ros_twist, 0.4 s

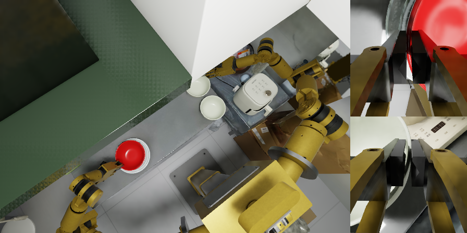R 549 -309 114, 49 52 -70, 64 -76 -10, 6. L 381 360 91, 4 -22 -97, 17 -96 23, 4. Camera 213 122 1244, 18 -14 -97, -59 -81 0

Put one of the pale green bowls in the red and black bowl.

right_twist: {linear: {x: 0.000, y: -0.003, z: 0.001}, angular: {x: -0.01, y: 0.00, z: 0.02}}
right_gripper: {position: 0.000}
left_twist: {linear: {x: 0.001, y: -0.005, z: 0.000}, angular: {x: -0.01, y: -0.02, z: 0.00}}
left_gripper: {position: 0.026}
